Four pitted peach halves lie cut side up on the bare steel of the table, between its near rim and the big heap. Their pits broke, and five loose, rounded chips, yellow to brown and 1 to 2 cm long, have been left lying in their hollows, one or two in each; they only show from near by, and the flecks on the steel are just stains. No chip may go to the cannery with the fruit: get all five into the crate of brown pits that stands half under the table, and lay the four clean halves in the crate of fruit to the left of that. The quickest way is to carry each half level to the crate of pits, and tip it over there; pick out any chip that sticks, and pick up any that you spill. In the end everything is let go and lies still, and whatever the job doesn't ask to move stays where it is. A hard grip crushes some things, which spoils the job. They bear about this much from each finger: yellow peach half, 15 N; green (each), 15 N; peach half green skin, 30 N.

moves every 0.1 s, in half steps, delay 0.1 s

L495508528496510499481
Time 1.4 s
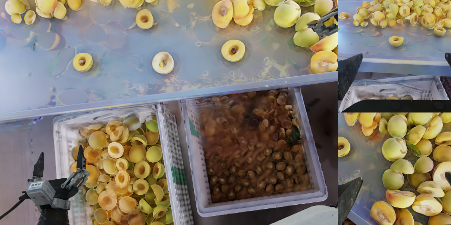C569 R532682344467583545580500561102e602565251 L378676278486524596599505514102e431692131

L489518556492518499481
L486514542494512500485e411466506
L486518542494512498500e410452503
L488528555492518499500
L479530562492520499500
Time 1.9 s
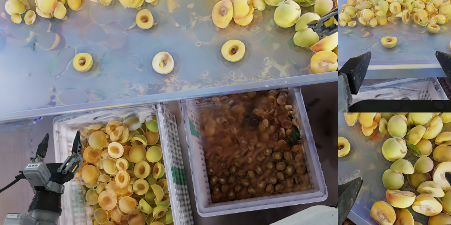C569 R532682344467583545580500561102e602565251 L377679289498528596600505501083e412686135

L481530563492520499500e391440541
L480532565490520499500e390424545
L479536561489520501500
L477536560491520501500
L476534564491520501500
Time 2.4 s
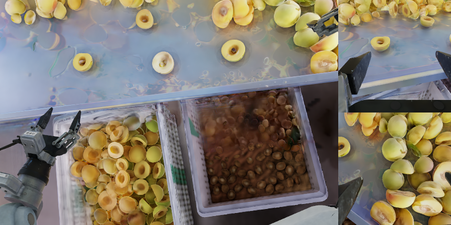C569 R532682344467583545580500561102e602565251 L375686306516535592598504481083e387673147

L477532562491518501500e435458579
L476530564490518503500e451480589
L476530564490520503500
L475526566491520501500
L475526567491518501500
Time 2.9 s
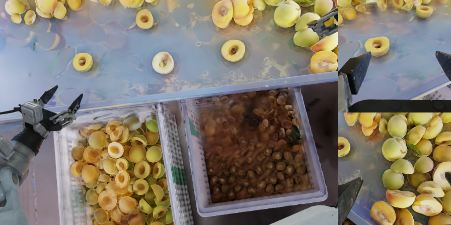C569 R532682344467583545580500561102e602565251 L372694321533542584592504462083e375668168

L475522567493518502500
L477520562493516502500
L478512539495508502500
L483508532497504501500
L487512532
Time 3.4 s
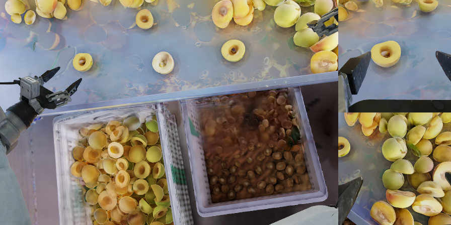C569 R532682344467583545580500561102e602565251 L369699335543548577586503450083e373671192

L491512533500502500500
L490510524500502500500
L491506520
L494506517498502499500
L495506513
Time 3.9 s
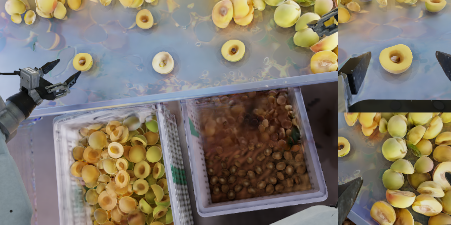C569 R532682344467583545580500561102e602565251 L367701341545548576585503448083e373670201

L495504515
L495506513499502502500
L498506512
L496504507
hold
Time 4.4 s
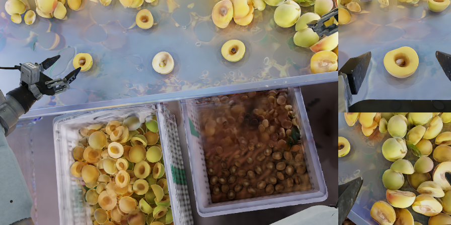C569 R532682344467583545580500561102e602565251 L367702344545549575584504446083e374670205

hold
hold
hold
L510526514498500499495
L521550526498500499495
L527566532498500499494
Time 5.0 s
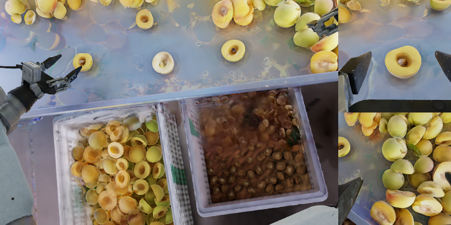C569 R532682344467583545580500561102e602565251 L367705346545549574584504446081e375670207

L514548520
L506538513500498500493
L502534511500498500493
L504526506499500497493
L500512500500500500493
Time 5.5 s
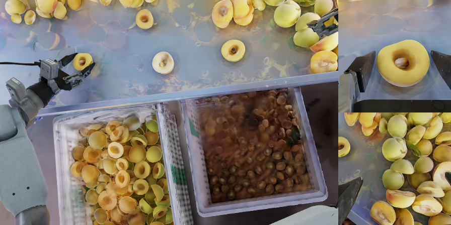C569 R532682344467583545580500561102e602565251 L371716351546549574584503446071e378674212

L494500498500500500493
L496500499500500500493
L496500501500500500493
L498500499500500500493
L500500500500500500493
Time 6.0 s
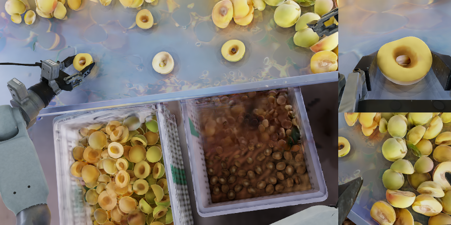C569 R532682344467583545580500561102e602565251 L371716351546549574584503446060e378674213

L502500501500500500493
L502500501500500500493
L500500500500500500493
L500500500500500500493
L500500500500500500493
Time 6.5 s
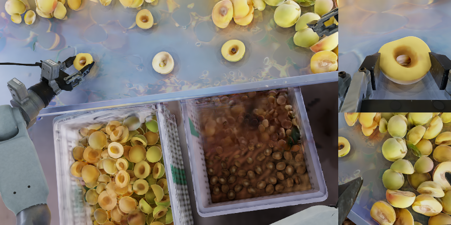C569 R532682344467583545580500561102e602565251 L371716351546549574584503446054e378674213

L500500500500500500495
L500500500500500500506
L503474499
L506450496
L520410490
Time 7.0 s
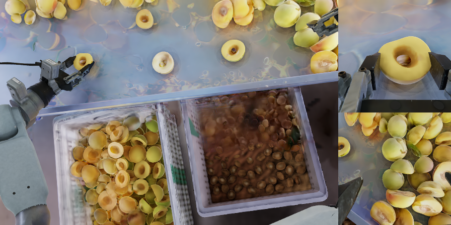C569 R532682344467583545580500561102e602565251 L372715350546550574584502446054e378674212

L533386484
L527420488
L514468496
hold
hold
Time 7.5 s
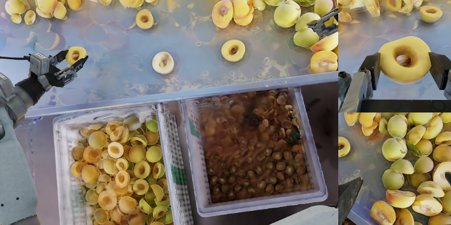C569 R532682344467583545580500561102e602565251 L376699348546549574584503446054e375671206

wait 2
L524498485500502500500
L549498468500504500500
L567498459500508500500
L549498474502508501500
L546496476502506501500
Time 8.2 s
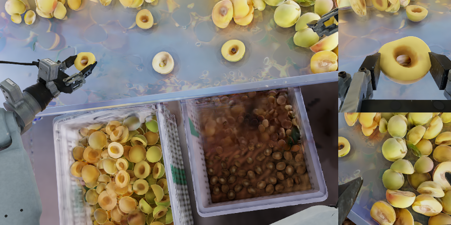C569 R532682344467583545580500561102e602565251 L384699343548549573583502444054e374673199

L553496468500506500500
L567496459500508500500
L547496474502506501500
L545496473500506500500
L553496468500506500500
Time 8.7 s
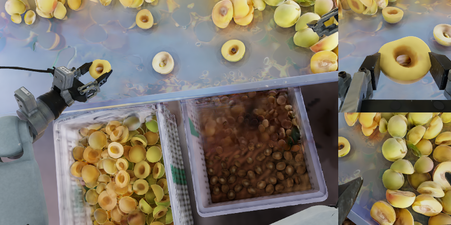C569 R532682344467583545580500561102e602565251 L397699335551549570580503440054e374674192

L566494461502508501500
L545496473500506500500e494488475
L545494473500506500500e493484477
L552496467499508502500
L571498459500510500500
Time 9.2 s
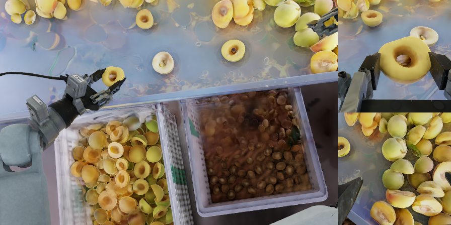C569 R532682344467583545580500561102e602565251 L409697328555549568577503436054e374672185

L545498473
L546496471500506500500
L553494468500506500500
L567492459500508500500e495482473
L545496473500506500500e492478480
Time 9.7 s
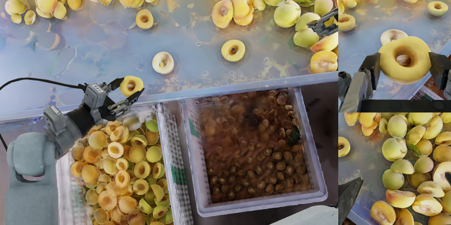C569 R532682344467583545580500561102e602565251 L422697320558549565573503432054e374672179

L546500471502508501500
L556502466502508501500
L569500458500508500500
L545498473
L543504473500506500500
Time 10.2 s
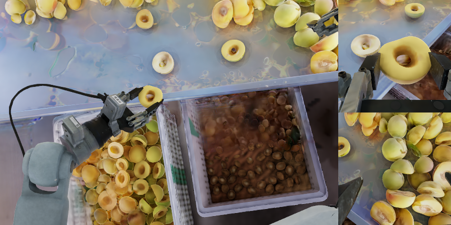C569 R532682344467583545580500561102e602565251 L435697312562549562569503428054e373668174

L552510467500506500500e494484485
L567512459500510500500e495484484
L546512471500508500500
L543518474508508503500
L546530471513508505500
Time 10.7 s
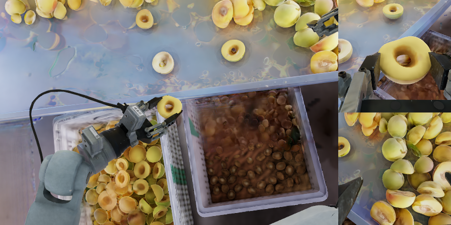C569 R532682344467583545580500561102e602565251 L447699305564549559566504425054e373666171

L546528469509508503500
L539528473516512508500
L535528478528516512500
L539538473530518512500
L536536474530516512500
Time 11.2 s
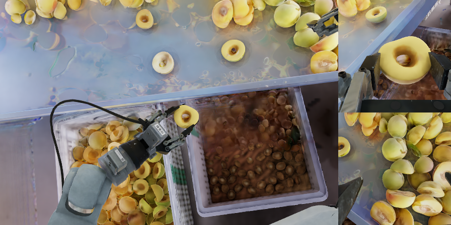C569 R532682344467583545580500561102e602565251 L456705299567543561556524421054e374666166

L534534476530516512500
L533534478530516512500
L527534482530514510500
L525536483530512510500
L520534484532510513500
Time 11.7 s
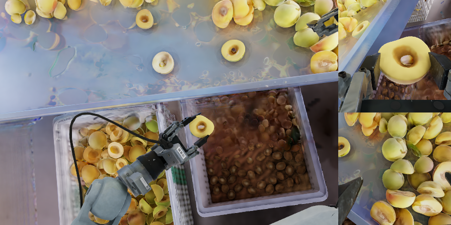C569 R532682344467583545580500561102e602565251 L465712294571533562541553426054e376668162

L520530486530510512500
L513520492516506508500
L508516494516506508500
L508512494522508510500
L509518492519506506500
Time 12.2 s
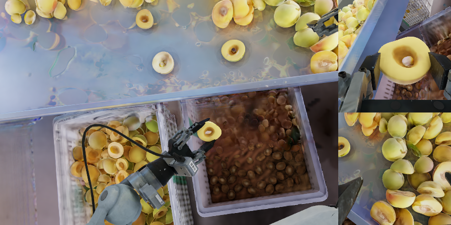C569 R532682344467583545580500561102e602565251 L469716291573526564529573438054e379672161

L508516494524506510500
L508516494530508512500
L509516492532508513500e522526491
L506518494531506515500e522526491
L503510499553512537500
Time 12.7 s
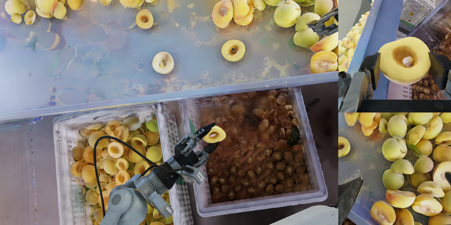C569 R532682344467583545580500561102e602565251 L471719288575517564516589458054e382676159

L498506499574516561500
L497500501582518570500
L499500502583518573500
L499496502585520572500
L502496501582520570500
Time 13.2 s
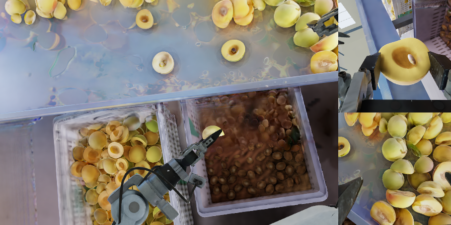C569 R532682344467583545580500561102e602565251 L472722287575517564459588525054e384678158

L500502500580518570500
L501500498580520570500
L501500498545512541500
L500500500511502510500
hold
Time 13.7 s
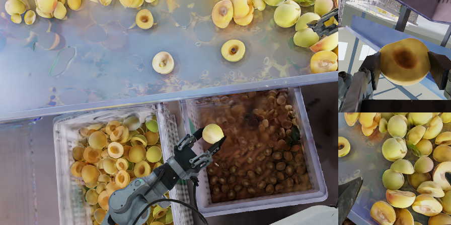C569 R532682344467583545580500561102e602565251 L471724287575518564434531569054e383677159

hold
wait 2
L500500500464492469500
L500500500430484438500
L500500500420482430500
L499502502418482430500
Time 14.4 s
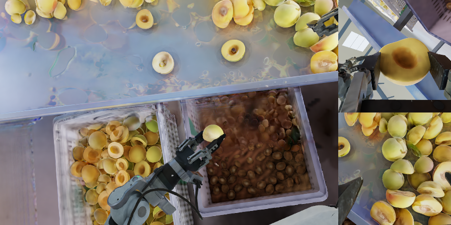C569 R532682344467583545580500561102e602565251 L472723287575517564444569547054e383677159

L499500502418482430500
L500500500420482430500
L477506488443482457500
L456510474463482485500
L445510469468482493500
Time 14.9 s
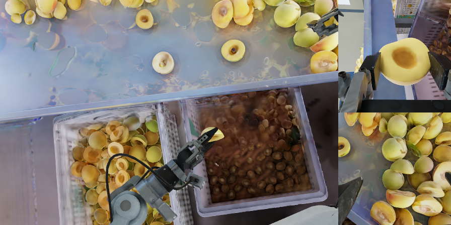C569 R532682344467583545580500561102e602565251 L469722286573519566489598484054e384676156

L452504467469482492500
L452506469471480492500
L452506469471480492500
L452508469472480490500
L452506469472480490500
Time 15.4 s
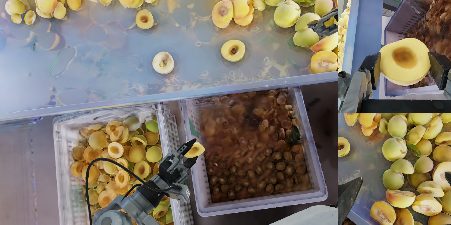C569 R532682344467583545580500561102e602565251 L455724280562533571502590456054e377656151

L452508469472478490500
L453508471474478491500
L455508470474478489500
L453508469474476489500
L453512469474476489500
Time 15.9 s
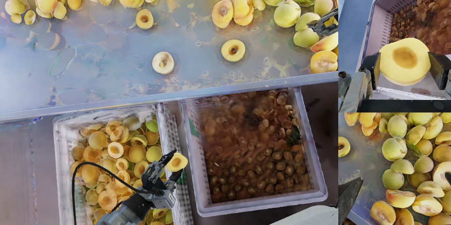C569 R532682344467583545580500561102e602565251 L441727273551546573522575438054e371635153

L456514468474476489500
L455516470477476488500
L457516471477476488500
L455518470477474488500
L455518472477474488500
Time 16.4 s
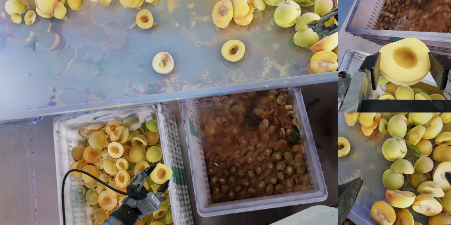C569 R532682344467583545580500561102e602565251 L429731266540557572545556431054e369618160

L457520472477472488500
L458520475479472488500e500464523
L458524473480472489500e499472521
L458524475480472489500
L457528477480472489500
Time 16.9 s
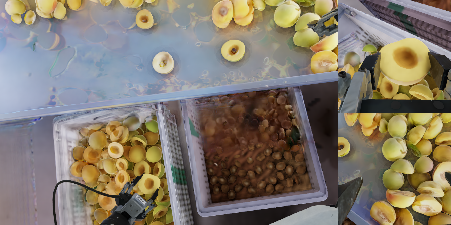C569 R532682344467583545580500561102e602565251 L417737260528567568568536436054e369609165

L455532476480472489500
L457534479480470489500
L457534479480470489500
L462536483483470488500
L461538485484468490500
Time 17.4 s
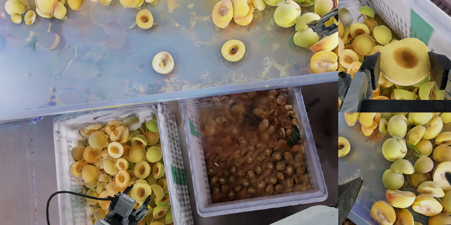C569 R532682344467583545580500561102e602565251 L407746254519577561586517452054e369609164

L465540486484468490500
L466540488484468490500
L463552490488470492500
L465556490491472495500
L472542490494480498500
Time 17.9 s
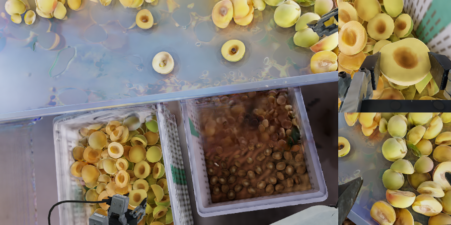C569 R532682344467583545580500561102e602565251 L398758249511583554597503476054e369618160

L480534497498492499500
L481536500
L482536496
L484528497
L486524497
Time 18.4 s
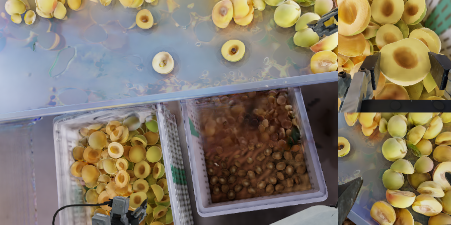C569 R532682344467583545580500561102e602565251 L395767247508584553598502482054e370629155

L487520500
L487516500
L489514501
L489514501
L491510501
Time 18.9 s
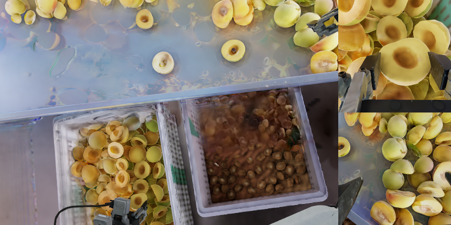C569 R532682344467583545580500561102e602565251 L394772247508584553598502482054e371634153

L490506503502498501519
L492506504502498501519
L494504504502500501515
L495502502
L495500502
